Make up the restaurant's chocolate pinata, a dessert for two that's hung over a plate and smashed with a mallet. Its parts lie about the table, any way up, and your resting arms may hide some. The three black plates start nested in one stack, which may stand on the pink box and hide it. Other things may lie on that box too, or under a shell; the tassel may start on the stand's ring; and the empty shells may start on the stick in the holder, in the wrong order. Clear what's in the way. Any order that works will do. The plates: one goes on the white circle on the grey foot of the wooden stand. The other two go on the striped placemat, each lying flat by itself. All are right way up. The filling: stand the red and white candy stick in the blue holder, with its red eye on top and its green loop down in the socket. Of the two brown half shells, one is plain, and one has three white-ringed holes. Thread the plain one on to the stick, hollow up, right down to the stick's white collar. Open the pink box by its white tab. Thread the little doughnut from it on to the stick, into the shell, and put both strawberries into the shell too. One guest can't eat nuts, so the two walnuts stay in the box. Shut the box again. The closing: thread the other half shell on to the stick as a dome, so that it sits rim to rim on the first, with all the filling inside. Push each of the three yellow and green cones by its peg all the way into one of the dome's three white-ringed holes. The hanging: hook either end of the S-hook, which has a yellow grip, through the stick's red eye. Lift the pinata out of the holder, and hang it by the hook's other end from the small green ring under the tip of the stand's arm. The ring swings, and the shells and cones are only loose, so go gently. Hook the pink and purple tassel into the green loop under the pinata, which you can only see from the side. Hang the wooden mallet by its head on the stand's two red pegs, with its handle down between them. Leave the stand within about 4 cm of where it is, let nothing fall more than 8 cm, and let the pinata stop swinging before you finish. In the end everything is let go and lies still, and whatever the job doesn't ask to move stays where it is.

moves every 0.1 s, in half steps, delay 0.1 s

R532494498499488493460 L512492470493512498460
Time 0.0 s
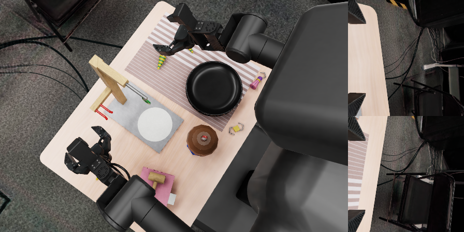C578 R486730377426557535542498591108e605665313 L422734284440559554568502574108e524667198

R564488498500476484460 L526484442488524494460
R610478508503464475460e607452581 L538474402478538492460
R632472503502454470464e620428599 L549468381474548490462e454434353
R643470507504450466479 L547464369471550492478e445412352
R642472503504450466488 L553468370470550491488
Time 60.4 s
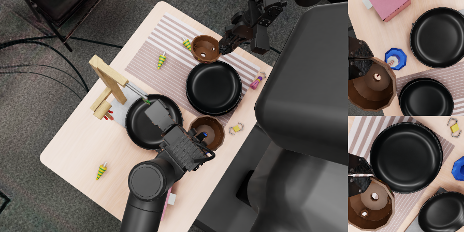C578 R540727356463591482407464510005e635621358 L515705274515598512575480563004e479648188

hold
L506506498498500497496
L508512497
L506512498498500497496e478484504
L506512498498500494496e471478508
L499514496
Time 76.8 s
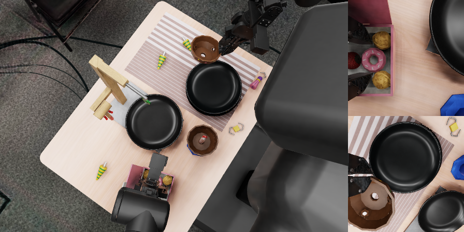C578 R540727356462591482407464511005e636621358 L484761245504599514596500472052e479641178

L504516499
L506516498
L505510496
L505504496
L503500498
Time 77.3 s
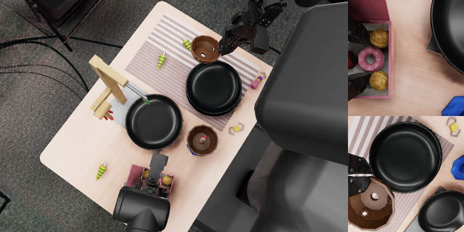C578 R540727356462591482407464511005e636621358 L484763245504599513596500472052e480643179

L503500498
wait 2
L502500499500500500481
L500500497500500500481
L500500497500500500486
L499500498500500500489
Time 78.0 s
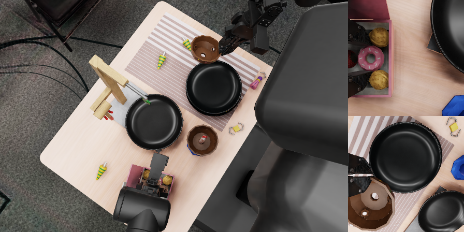C578 R540727356462591482407464511005e636621358 L485764245504599513596500472045e480642179

L500500500500500500489
L500500500500500500489
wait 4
L499488496
L498476494
L496444495
L497416500
L509392521501522502490
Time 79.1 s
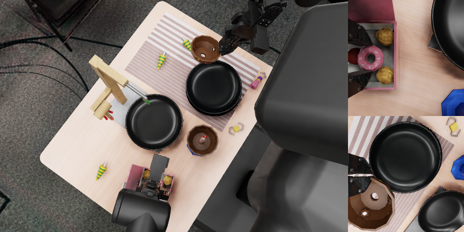C578 R540727356462591482407464511005e636621358 L486756243505599512596499472045e478639176

L523380536501544502490
L537374550504556502490
L537374547502558503490
L540374548501560502490
L538372552501560502490
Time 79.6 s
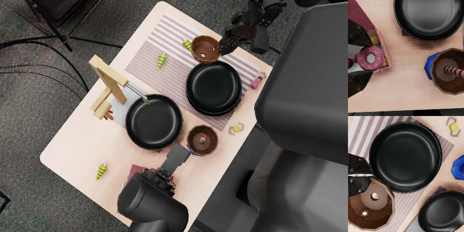C578 R540727356462591482407464511005e636621358 L494726251509599509577499436045e467628181

L545396561501560504490
L554418569502562506490
L574456582501562504490
L581482594501560504490e490502675
L579512585500558503490e511506657
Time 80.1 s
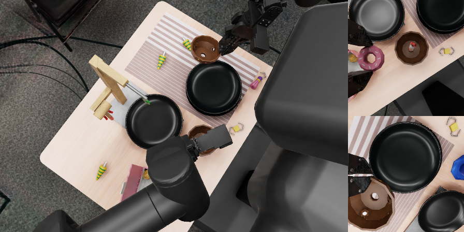C578 R540727356462591482407464511005e636621358 L510706268511599504533500406045e454621211

L571532574500554503490
L540540548500538503490
L517536528500524503490
L500522510498510501490
L498506504
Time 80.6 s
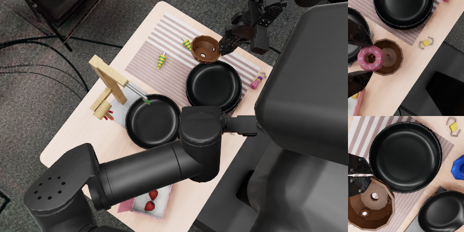C578 R540727356462591482407464511005e636621358 L523713281511599499498500400045e458622236

L496500501
L496500501
L496500501
L496500501
L496500501
L496500501
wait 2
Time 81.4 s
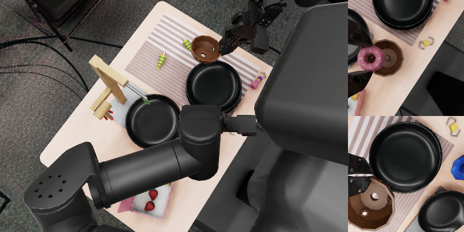C578 R540727356462591482407464511005e636621358 L523714281511599499498500400045e458622236

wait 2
L500506500
L503512500499500496490
L506514501499500493490
L503516500
L503516500
